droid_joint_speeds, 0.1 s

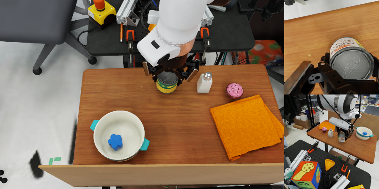R joints 10 22 -9 -137 2 159 8, 494 2 44, -1 -1 -100, 15 99 -1, 64. Camera 853 -56 645, -46 -2 -89, -2 100 -2

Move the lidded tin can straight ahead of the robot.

[-0.01, 0.01, 0.00, 0.01, 0.00, 0.00, 0.00, 0.74]
